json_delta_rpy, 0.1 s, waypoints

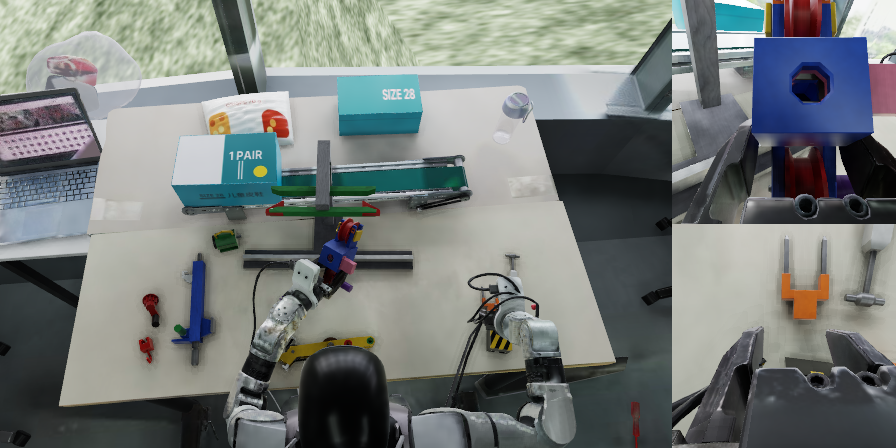R 243 -323 35, 39 1 -92, -3 -100 -2, 44. L 361 10 87, 75 -64 -18, -61 -77 20, 50. Camera -30 8 1063, 45 0 -90, -3 -100 -2

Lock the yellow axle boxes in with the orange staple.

{"right": {"position": {"x": 2.7, "y": -9.8, "z": 6.5}, "rotation": {"roll": -0.7, "pitch": -1.7, "yaw": -1.0}, "grip": 0.54}, "left": {"position": {"x": 0.2, "y": 0.2, "z": 0.0}, "rotation": {"roll": -0.5, "pitch": -0.4, "yaw": -0.3}, "grip": 0.09}}
